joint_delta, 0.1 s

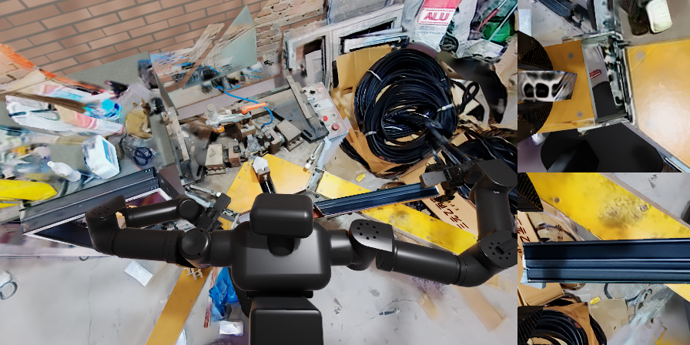R joints -65 -107 79 -84 5 -30 68, 255 -667 173, 2 -8 -100, 99 16 0, 101. L joints 97 95 53 -147 109 47 56, 110 260 30, 1 1 -100, -56 -83 -1, 34. Camera -26 49 1241, 31 1 -95, -1 -100 -1

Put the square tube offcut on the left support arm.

R500500500500500500500499 L500497500502497498492518
